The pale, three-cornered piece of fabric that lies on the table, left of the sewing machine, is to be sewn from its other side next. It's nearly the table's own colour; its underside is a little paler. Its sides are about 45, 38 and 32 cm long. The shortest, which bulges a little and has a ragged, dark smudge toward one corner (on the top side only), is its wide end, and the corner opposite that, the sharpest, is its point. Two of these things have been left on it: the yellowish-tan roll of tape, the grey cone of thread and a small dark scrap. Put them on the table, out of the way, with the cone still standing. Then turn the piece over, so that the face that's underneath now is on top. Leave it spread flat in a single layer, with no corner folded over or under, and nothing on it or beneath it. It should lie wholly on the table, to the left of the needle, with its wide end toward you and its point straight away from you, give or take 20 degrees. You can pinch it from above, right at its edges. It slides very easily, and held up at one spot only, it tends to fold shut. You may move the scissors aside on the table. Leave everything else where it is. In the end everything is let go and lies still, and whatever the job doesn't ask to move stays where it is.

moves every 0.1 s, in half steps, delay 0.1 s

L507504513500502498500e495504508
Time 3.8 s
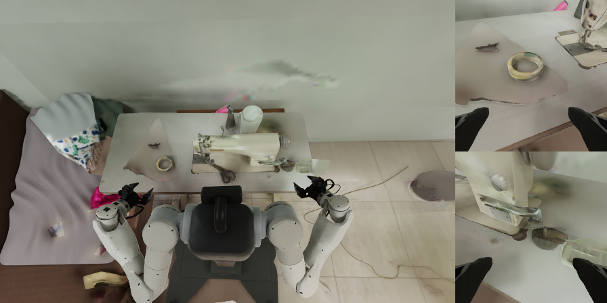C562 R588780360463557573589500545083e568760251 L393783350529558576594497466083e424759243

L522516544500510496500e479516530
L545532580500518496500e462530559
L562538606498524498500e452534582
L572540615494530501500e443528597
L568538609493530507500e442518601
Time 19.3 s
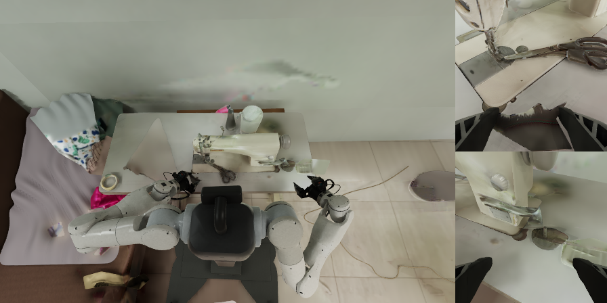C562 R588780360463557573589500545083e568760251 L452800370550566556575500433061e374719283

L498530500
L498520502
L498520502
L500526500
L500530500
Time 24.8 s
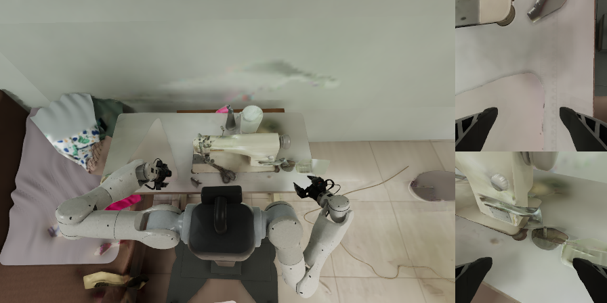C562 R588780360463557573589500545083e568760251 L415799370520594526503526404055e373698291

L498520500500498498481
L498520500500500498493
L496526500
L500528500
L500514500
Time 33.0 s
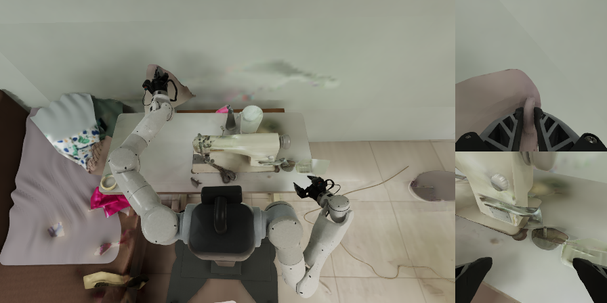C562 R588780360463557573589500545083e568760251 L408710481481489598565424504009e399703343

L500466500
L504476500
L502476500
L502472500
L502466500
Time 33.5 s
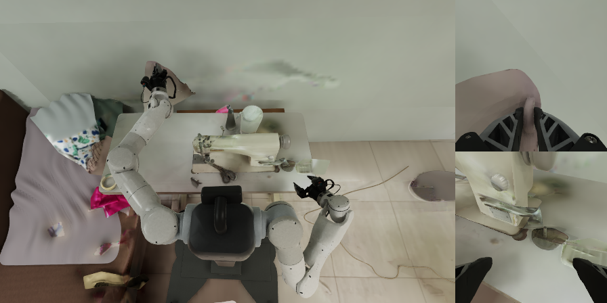C562 R588780360463557573589500545083e568760251 L408705481481489598565424504009e399700343

L502476500
L502476500
L502472500
L502464500
L502474500
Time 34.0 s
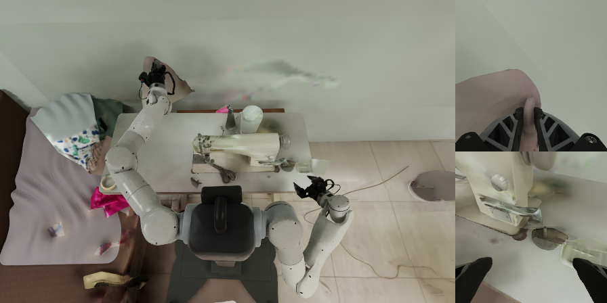C562 R588780360463557573589500545083e568760251 L407698481481489598565424504009e399698342

L502486500
L502496500
L502496500
L502496500
hold
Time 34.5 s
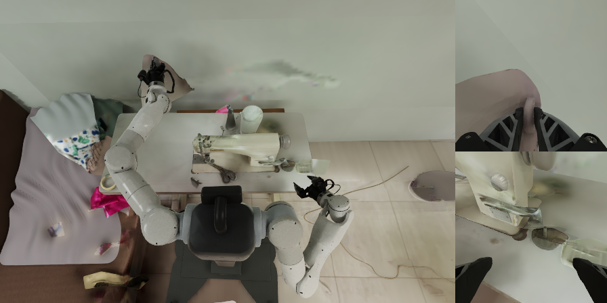C562 R588780360463557573589500545083e568760251 L407696481481489598565424504009e399697342

L496504496e494500495
L482518480e478506482
L462540458498500502492e457512462
L452562437e441516444
L451576419e434520428
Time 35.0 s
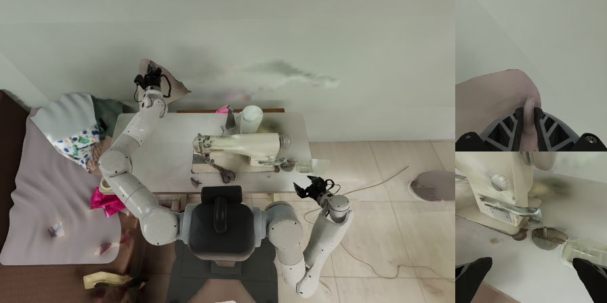C562 R588780360463557573589500545083e568760251 L402700475481489598566425504009e393698336

L457582402e434524413
L464582386496502500492e437526402
L477574377496502496492e444524394
L487564376499502492492e456522393
L499552383501502490492e467520401
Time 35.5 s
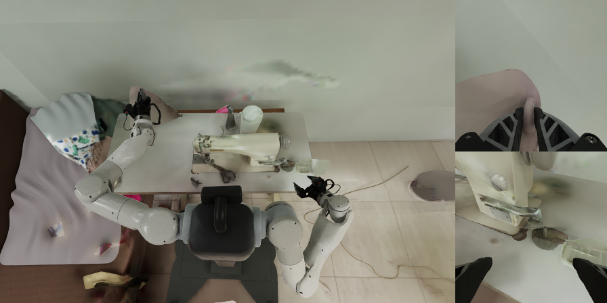C562 R588780360463557573589500545083e568760251 L390719447480490598565424505009e378704313

L505538398501502490492e478516414
L511524423501502492492e488510433
L510512453e494506459
L508508481e497502484
L502504496
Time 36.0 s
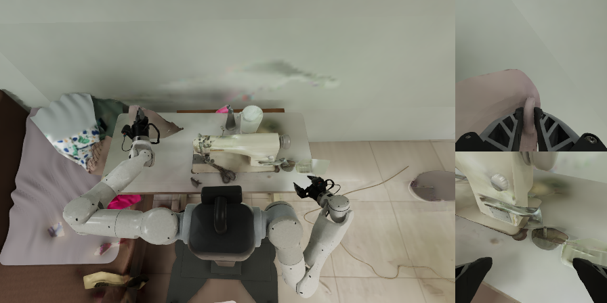C562 R588780360463557573589500545083e568760251 L390725428481490598560420504009e373707295

L500502500
hold
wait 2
L488506495e499502492
L462518480498498502492e499504472
L423536461494496503492e497508445
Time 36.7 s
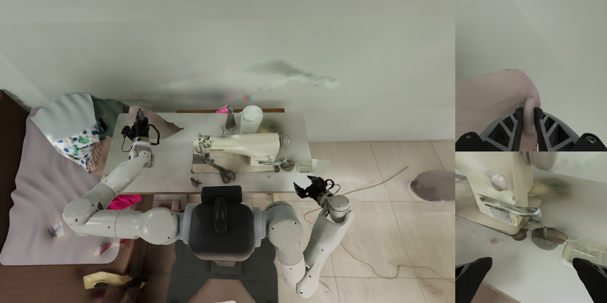C562 R588780360463557573589500545083e568760251 L389726426481490598560420504009e373708292

L395554440492494501492e499514422
L377574416490492497492e507522404
L376596390491492491492e516534391
L388612369492494483492e531542384
L411630353492494475492e545550382
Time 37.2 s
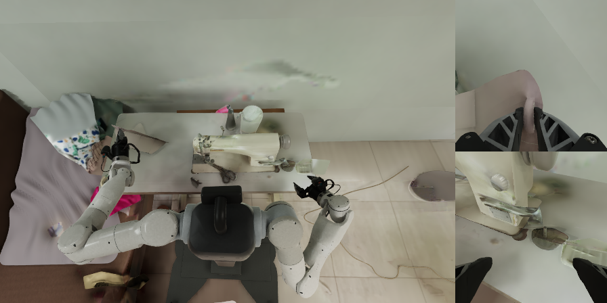C562 R588780360463557573589500545083e568760251 L362745405477498597557419512009e376714270

L442634344497494468492e559558389
L478636345502494460492e572562398
L511628358508494455492e578564413
L540612377514496453492e581562429
L553592401516496457492e579556445
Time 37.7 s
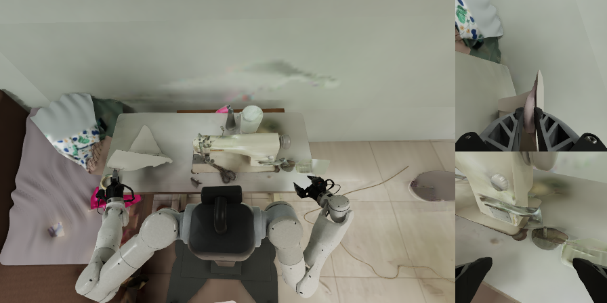C562 R588780360463557573589500545083e568760251 L355778367474504596526404511009e392728244

L555572423515496463492e570546460
L547548448513496471492e555534475
L529528471508496483492e533520487
L513510491505498494492e512508497
hold
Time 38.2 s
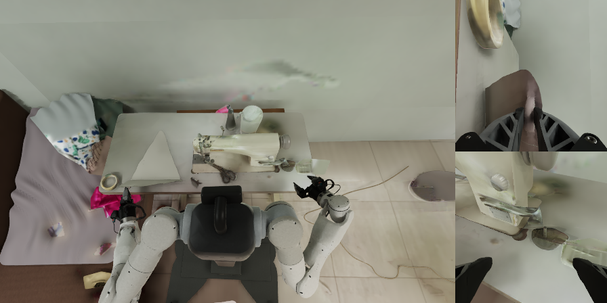C562 R588780360463557573589500545083e568760251 L366792352472501596500400501009e406738235

hold
hold
hold
L499508508494500499492
L498516518488500499492
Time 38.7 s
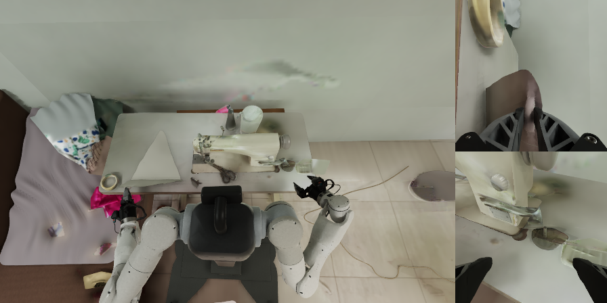C562 R588780360463557573589500545083e568760251 L366793352471501596500400501009e406738236

L500518522488502499492
L501510514492502499492
L501512514492500499492
L500516518488500499492
L502518522488500499492
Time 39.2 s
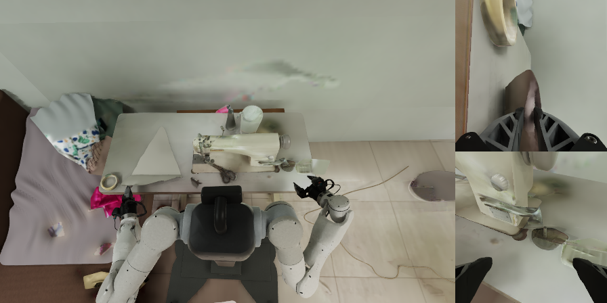C562 R588780360463557573589500545083e568760251 L366797356472511595499401511009e403738238

L503510516492500499492
L503510516492500499492
L500516520490500499492
L502518522488500499492
L501512514492500499492
